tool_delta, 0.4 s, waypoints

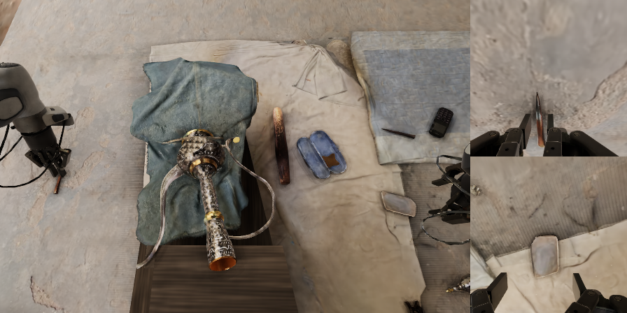R 483 751 191, -19 98 7, -32 1 -95, 78. L -609 854 315, -1 87 -50, 100 0 -1, 23. Camera 872, -4 92 39, 100 4 0

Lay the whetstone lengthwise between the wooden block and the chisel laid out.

R501500500500500500501 L497500499500500500499
